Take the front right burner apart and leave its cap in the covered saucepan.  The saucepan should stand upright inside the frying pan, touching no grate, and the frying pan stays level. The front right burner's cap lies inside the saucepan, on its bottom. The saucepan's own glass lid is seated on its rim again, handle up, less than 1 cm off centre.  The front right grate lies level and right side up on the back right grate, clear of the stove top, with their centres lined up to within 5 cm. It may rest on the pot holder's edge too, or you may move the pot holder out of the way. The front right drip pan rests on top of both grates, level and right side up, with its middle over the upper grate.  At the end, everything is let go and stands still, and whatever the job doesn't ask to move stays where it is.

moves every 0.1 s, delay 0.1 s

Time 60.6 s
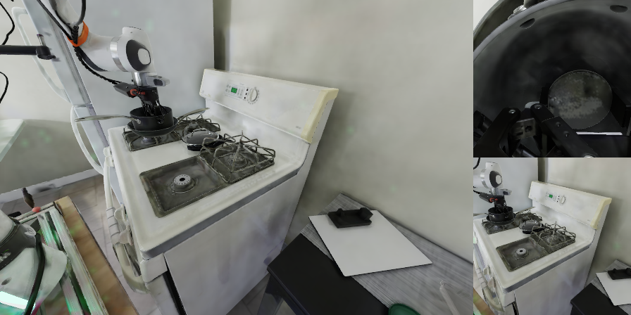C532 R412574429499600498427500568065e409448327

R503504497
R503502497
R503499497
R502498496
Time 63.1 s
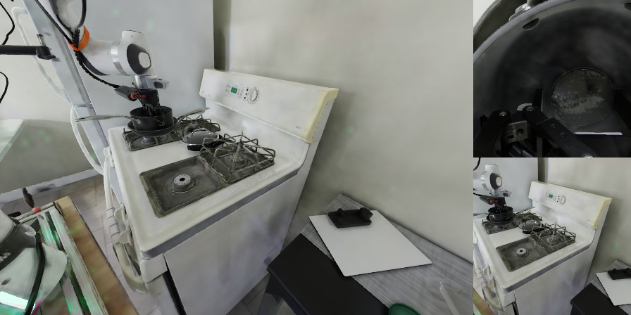C532 R413576428500600499427501568076e409448327

R499497498
R499497498
R500496498
R500496498
R499496498
R499496498
R499497498
R499497498
R499497498
R499497498
R499497498
R499497498
R500497499
R500498499
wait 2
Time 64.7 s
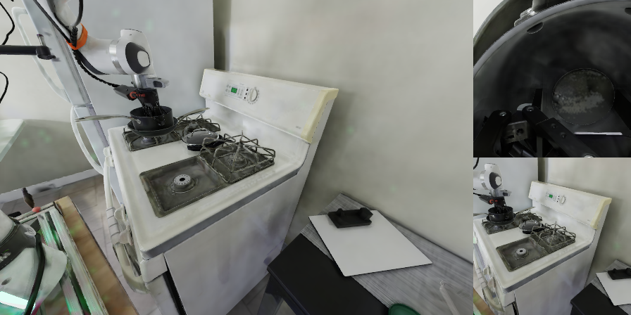C532 R413576428501600499427501568076e408448326

hold
hold
hold
hold
R499490501
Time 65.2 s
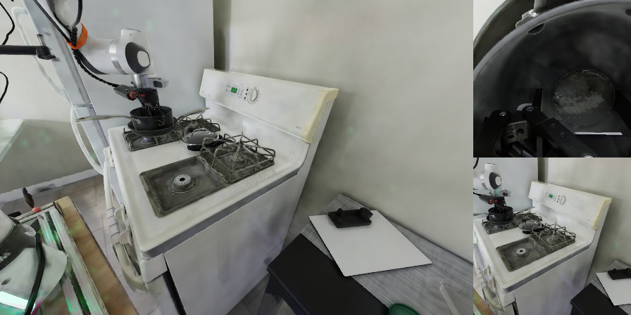C532 R413575428500600499427500568076e408447326

R500480501
R500462500
R500447499
R501433497
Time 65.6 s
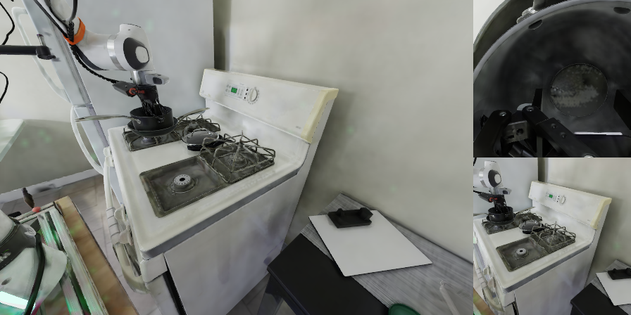C532 R413570428500600501427499568076e407446323

R501424497
R513437495498502499474
R526454495497505499474
R535472494497506499478
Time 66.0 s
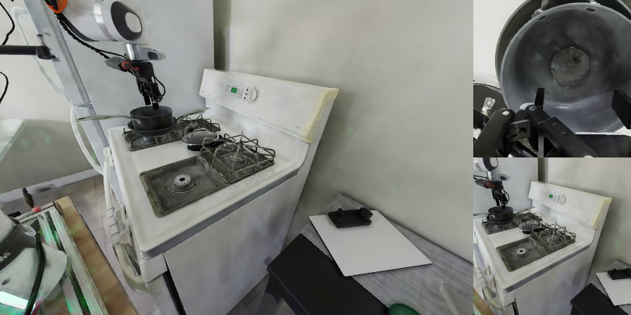C532 R415550428501600502427499569067e404442315

R544489495496508499488
R547499496496509499500
R549504497496509499500
R536505499496506499500
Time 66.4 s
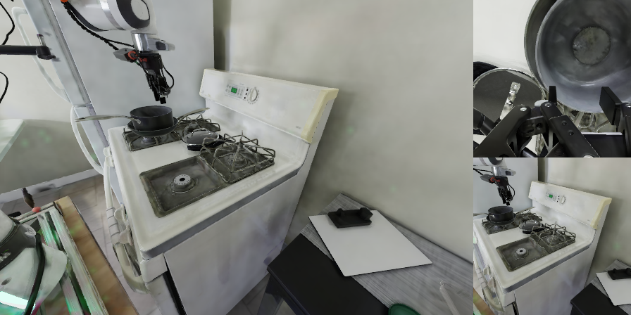C532 R427545426502600502433500574050e404441312

R537508501496507499500
R540510502496507498500
R547513502496509498500
R538511503496507498500
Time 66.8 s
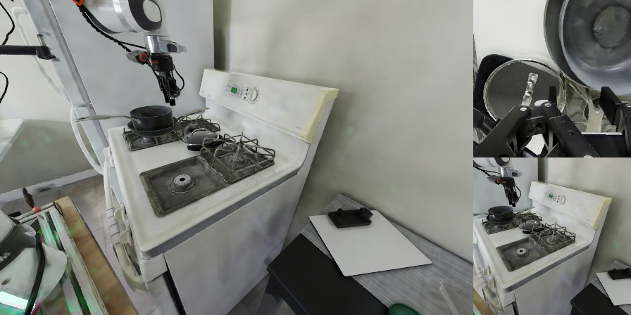C532 R437546425502600501438500579050e407442313

R538518503496508497500
R538524504496508496500
R541530504496510496500
R534525506497509496500
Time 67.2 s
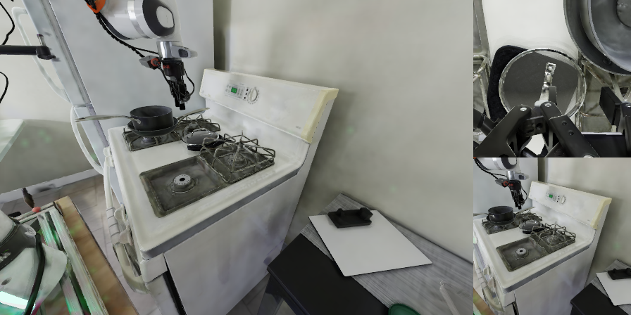C532 R447550423503600499443502582050e410443316

R531526508498508496500
R528525508498508496500
R526525508498508496500
R525524507498508497500
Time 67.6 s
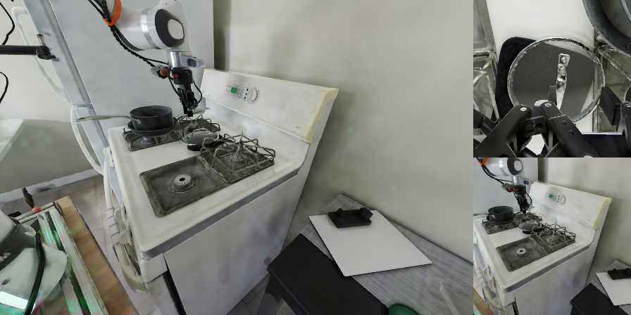C532 R454557423504600497449504586050e413445320

R522521507499507497500
R520518507499506497500
R518515507499505496500
R517513507498504496500
